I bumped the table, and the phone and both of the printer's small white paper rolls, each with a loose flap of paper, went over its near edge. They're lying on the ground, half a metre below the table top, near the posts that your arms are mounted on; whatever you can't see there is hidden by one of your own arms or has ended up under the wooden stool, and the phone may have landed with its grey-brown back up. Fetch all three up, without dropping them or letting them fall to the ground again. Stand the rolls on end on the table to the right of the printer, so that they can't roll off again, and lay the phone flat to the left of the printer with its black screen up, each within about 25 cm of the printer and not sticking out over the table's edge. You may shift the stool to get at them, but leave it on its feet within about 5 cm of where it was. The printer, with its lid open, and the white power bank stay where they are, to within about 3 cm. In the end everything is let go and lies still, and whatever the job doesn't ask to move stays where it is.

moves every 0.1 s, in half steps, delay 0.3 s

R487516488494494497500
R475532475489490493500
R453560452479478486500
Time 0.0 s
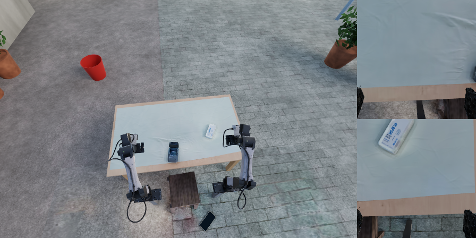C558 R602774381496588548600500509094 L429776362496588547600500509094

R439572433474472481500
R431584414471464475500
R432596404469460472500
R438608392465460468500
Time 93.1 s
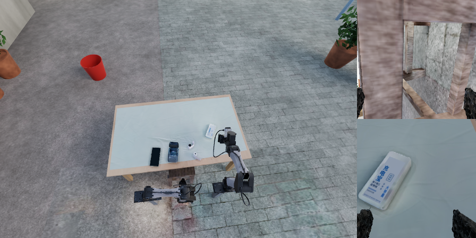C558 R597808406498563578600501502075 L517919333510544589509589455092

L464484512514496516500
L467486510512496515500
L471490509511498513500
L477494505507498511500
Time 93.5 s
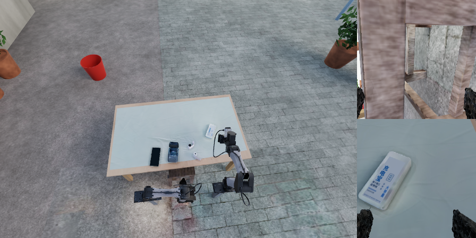C558 R597808406498563578600501502075 L517919333510543590509589456092

L482498502503500508500
L490500501
L496502500
hold
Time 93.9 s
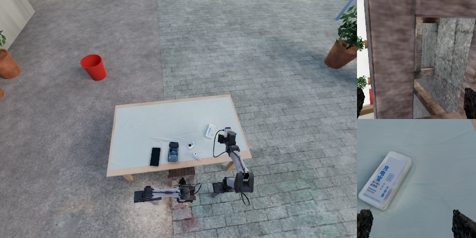C558 R597808406498563578600501502075 L515917335508538592506592461092

hold
hold
L500500518
L498500536
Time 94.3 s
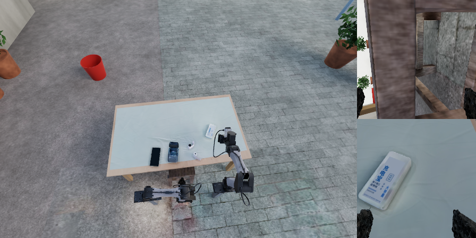C558 R597808406498563578600501502075 L514916335507538592504592462092

L498498554
L505498561497502494500
L520496555495506489500
L531494546495508487500
L539496533496510485500
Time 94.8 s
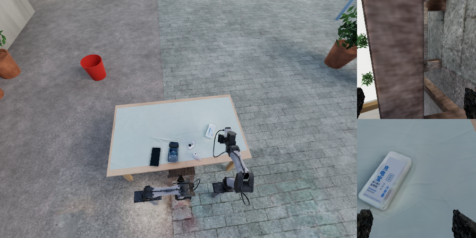C558 R597808406498563578600501502075 L509917342502537593500593463092

L538496520496512485500
L535500510494512485500
L534500504494510485500
L532500500494508485460
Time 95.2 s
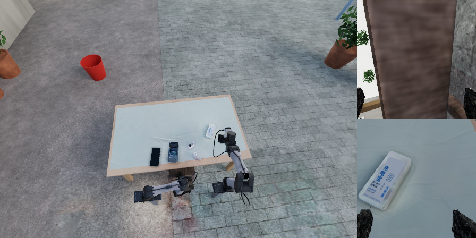C558 R597808406498563578600501502075 L508916350500537593500593463092

L528500497496508485460
L528500497496506485460
L528500497496506485460
L528500497496506485460
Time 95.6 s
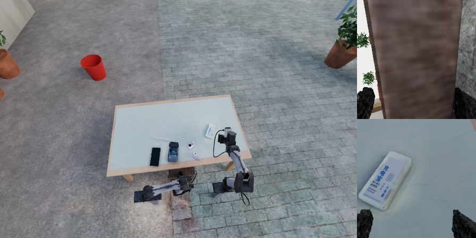C558 R597808406498563578600501502075 L508916351501537593500593463067

L527500497496506485460
L524498499495506487490
L524498499495504487490
L524498499497504488490
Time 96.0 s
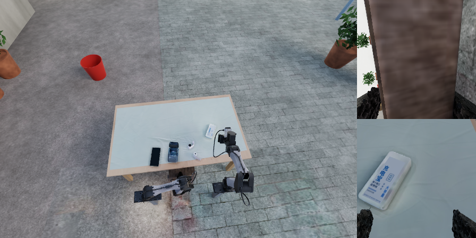C558 R597808406498563578600501502075 L508916351502537593500593463061

L522500498497504490490
L516500500497502492490
L510500499497502494490
L508500499
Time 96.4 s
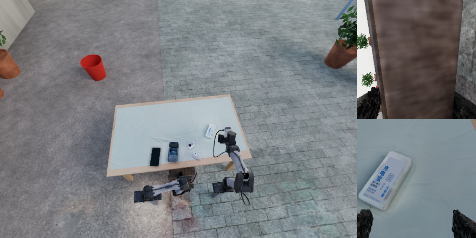C558 R597808406498563578600501502075 L509916351503538593501593462061

L508500499
L508500501
L506500501
L504500498
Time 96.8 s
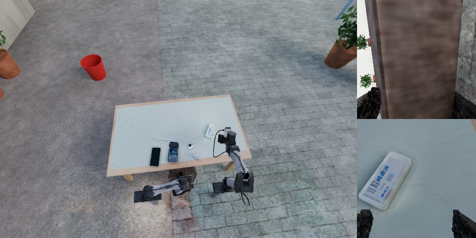C558 R597808406498563578600501502075 L510916351505538592502592462061

L504500498
L506500499
L506500501
L506500501
L504500500
L506500499
L506500499
L506500499
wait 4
L503500494
L503502488
L503502474
L503502460
L501502442
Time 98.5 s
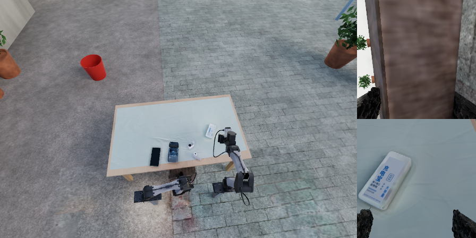C558 R597808406498563578600501502075 L511916351505538592503592462061

L496504431501498506490
L490504426503498508490
L490502426503498508490
L492500429503498508490
